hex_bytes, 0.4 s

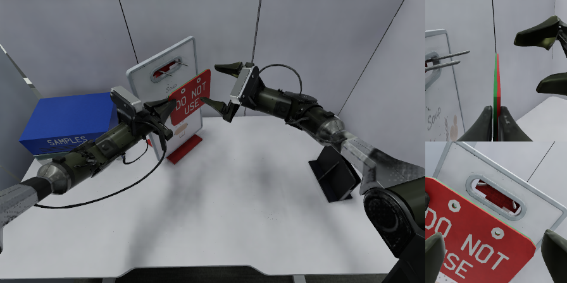R -7 355 471, -87 2 49, 40 -52 75, 79. L -106 382 432, 66 0 75, 75 8 -66, 5. Camera 699, -1 78 63, 100 2 0

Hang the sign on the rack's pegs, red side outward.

7FC80C83E8058088423268437CB84582C8166CEFFF
